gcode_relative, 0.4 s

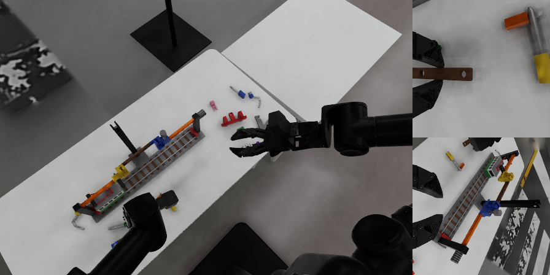R 402 -272 269, 65 50 -57, 61 -79 0, 27. L 454 149 34, 3 25 -97, -97 24 4, 18. Camera 242 6 1053, 28 -27 -92, -69 -72 0

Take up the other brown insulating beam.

T1 G91 G1 X0.0 Y0.0 Z0.0 A0.0 B0.0 C0.0 S27.7
T2 G91 G1 X-0.1 Y-1.2 Z20.0 A0.0 B0.0 C0.0 S0.0
